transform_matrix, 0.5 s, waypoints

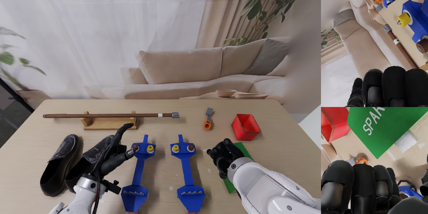R 367 -243 112, 3 -17 -98, -99 -12 -1, 55, tips -31 -115 205, -8 -189 212, -4 -124 120, -5 -129 104, 21 -117 96. L 387 73 203, 27 -94 20, 95 23 -19, 94, tips -69 97 197, -43 217 202, -4 128 108, 4 136 94, 15 128 80. Camera 161 -10 622, 70 1 -72, 0 -100 -1
right matrix: 0.115 -0.993 0.033 0.367 -0.978 -0.119 -0.170 -0.243 0.173 -0.012 -0.985 0.112; gripper: 0.055; thumb: -0.031 -0.115 0.205; index: -0.008 -0.189 0.212; middle: -0.004 -0.124 0.120; ring: -0.005 -0.129 0.104; little: 0.021 -0.117 0.096
left matrix: -0.135 0.954 0.269 0.387 -0.246 0.231 -0.941 0.073 -0.960 -0.193 0.203 0.203; gripper: 0.094; thumb: -0.069 0.097 0.197; index: -0.043 0.217 0.202; middle: -0.004 0.128 0.108; ring: 0.004 0.136 0.094; little: 0.015 0.128 0.080

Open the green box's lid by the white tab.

right matrix: 0.111 -0.993 0.031 0.367 -0.978 -0.115 -0.174 -0.251 0.176 -0.011 -0.984 0.065; gripper: 0.054; thumb: -0.032 -0.115 0.205
